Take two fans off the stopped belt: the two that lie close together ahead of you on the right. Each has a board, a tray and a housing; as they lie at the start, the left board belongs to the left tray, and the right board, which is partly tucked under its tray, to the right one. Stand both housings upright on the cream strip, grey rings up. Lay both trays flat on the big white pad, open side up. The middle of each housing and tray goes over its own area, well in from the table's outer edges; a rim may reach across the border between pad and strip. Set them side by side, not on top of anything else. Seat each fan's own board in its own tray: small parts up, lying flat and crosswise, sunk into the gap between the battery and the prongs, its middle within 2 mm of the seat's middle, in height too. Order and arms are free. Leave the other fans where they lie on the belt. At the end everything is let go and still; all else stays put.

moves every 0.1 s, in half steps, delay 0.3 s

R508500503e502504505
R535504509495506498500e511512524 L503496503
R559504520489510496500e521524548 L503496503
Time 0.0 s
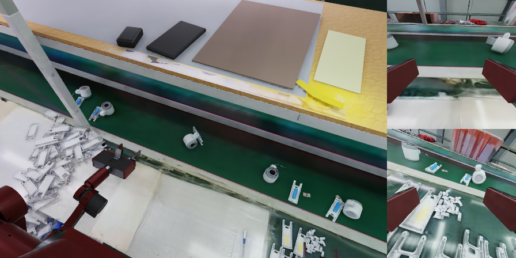C552 R614721287536537586593473473092e577701148 L428719389536538585592498462091e371713256

R582498527486514493500e530532568
R599492531484516494500e537534584
R604484528484518498500e541532593
R605476525485520500500e544526603
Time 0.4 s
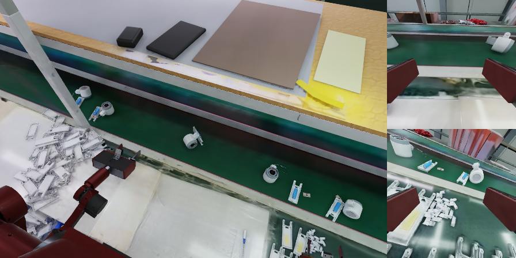C552 R626721292543543579590468469092e581706158 L428719389536538585592498462091e371713256

R597472521486520502500e543520601
R584468517488520503500e542512595
R568470511491516504500e536506580
R549476507493512503500e528500562
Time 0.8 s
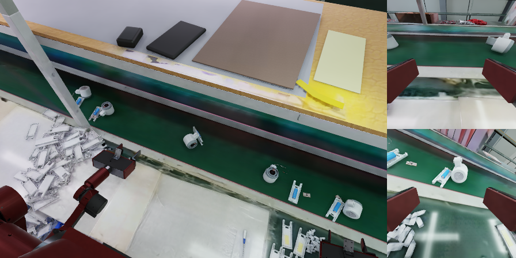C552 R644718297551552568586465462092e588710175 L428718389536538585592498462091e371713256

R529484502495508502500e516500537
R514494498e506500515
R508498499
R505500498
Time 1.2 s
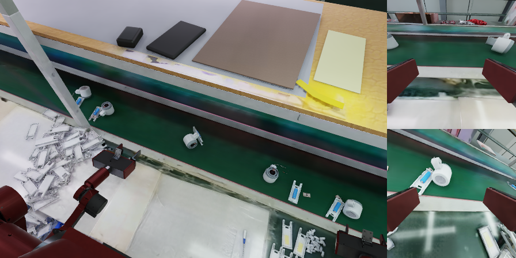C552 R654713299556557560583464457092e593712188 L428718389536538585592498462091e371713256

R505502498
R505502498
R505500498
R507500495
R505500496
hold
R504500498
R504500498
R504502498
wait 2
R506502504499502503500e507500510
R515510520494504511500e519496544
R522514540490508522500e535490585
R525510557487512530500e548480619
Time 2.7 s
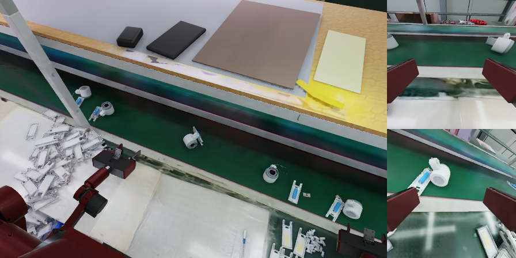C552 R656714299556559558583465456092e597711196 L428718389536538585592498462091e371713256

R517498563485510535500e554464636
R507482565482508539500e556450641
R497464558481508537500e554436636
R491452548485506531500e546434613
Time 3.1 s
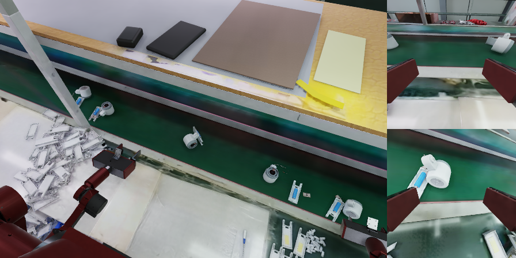C552 R661716308546574548585477453092e604706213 L428718389536538585592498462091e371713256

R488450536489502525500e534442588
R490462522493500514500e521460552
R495484509e508484518
R501496502
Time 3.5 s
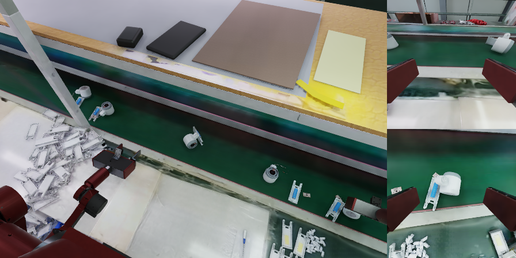C552 R659708319528589537587492451092e613696236 L428718389536538585592498462091e371713256

hold
hold
hold
R503504503501502502500e499498503
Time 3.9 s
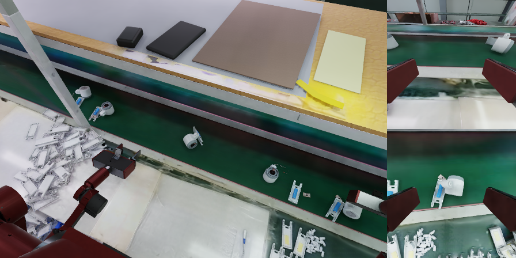C552 R658705320526590536587494452092e615692242 L428718389536538585592498462091e371713256

R512516508496504506500e502492510
R521532513491508509500e507484521
R526546519488512512500e507476530
R526554519485512515500e507470536
R523562516481512517500e511464539
R515564513479512518500e511462539
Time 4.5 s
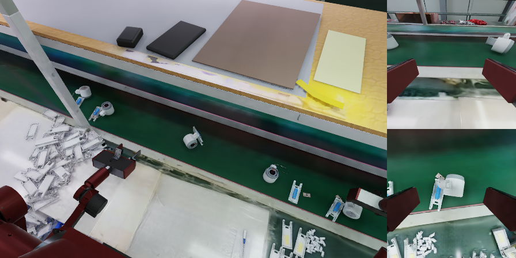C552 R662713322522593529585497447092e616688245 L428718389536538585592498462091e371713256

R508558508480510515500e508462538
R501556502482508513500e506464534
R498544501483506512500e507468530
R495534498487504510500e506472524
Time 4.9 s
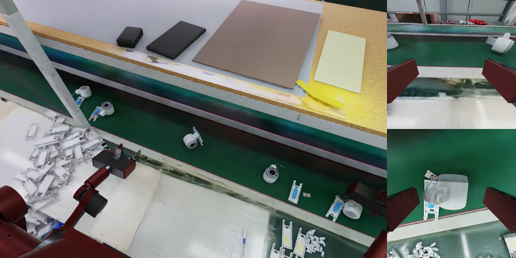C552 R666726325511599513580499440092e618681253 L428718389536538585592498462091e371713256

R497520497493502505500e503486512
R499506498e500496504
hold
hold
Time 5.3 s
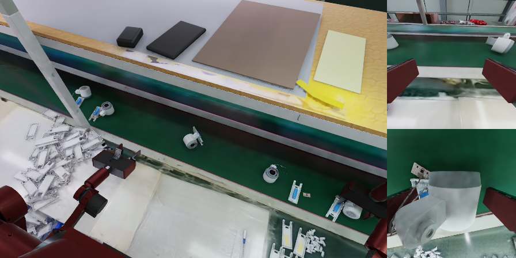C552 R665734324505600503578498438092e619676258 L428718389536538585592498462091e371713256

hold
hold
R500500500500500500460
R500500500500500500460
R500500500500500500483
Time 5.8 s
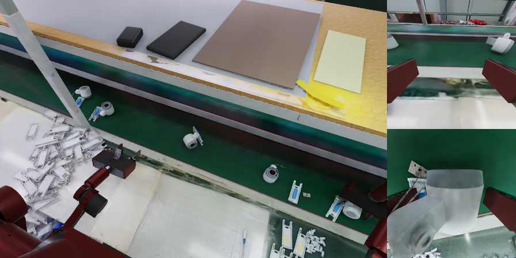C552 R665734324505600503578498438092e619676258 L428718389536538585592498462091e371713256

R500500500500500500492
R500500500500500500492
R500500500500500500492
R503482503503500501490e507498497
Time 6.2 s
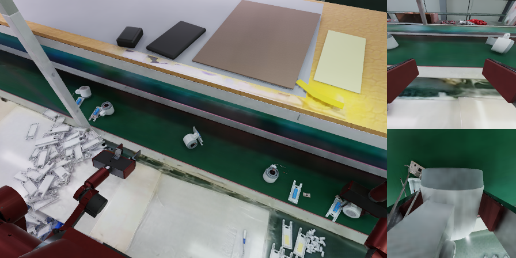C552 R665734324505600503578498438059e619676258 L428718389536538585592498462091e371713256

R512440508513496501490e523498483
R515398509523488498490e537500466
R503382503527482497490e546500456
R491394495523480497490e540498458
R490430491514484498490e527496473
